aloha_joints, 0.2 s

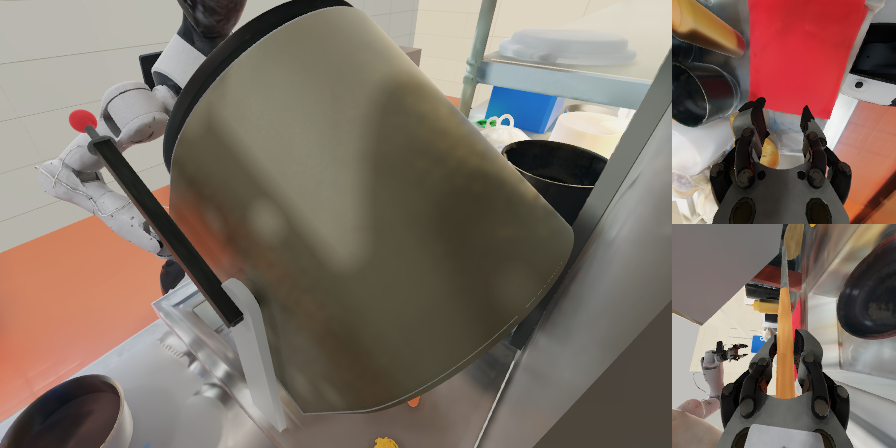R joints -129 -52 90 -121 11 -19 11, 312 -178 245, 81 58 -9, 5 -24 -97, 22. L joints 135 -16 -150 -127 11 -54 -63, 310 327 378, 28 -37 -89, -95 -24 -20, 45. Camera 919 -544 846, -52 60 -60, 76 65 0
[2.352, -0.286, -2.618, -2.224, 0.198, -0.941, -1.103, 0.37, -2.250, -0.900, 1.570, -2.108, 0.194, -0.327, 0.191, 0.19]

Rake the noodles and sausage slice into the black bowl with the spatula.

[2.360, -0.285, -2.625, -2.224, 0.200, -0.940, -1.098, 0.38, -2.201, -0.925, 1.550, -2.109, 0.336, -0.251, 0.206, 0.00]
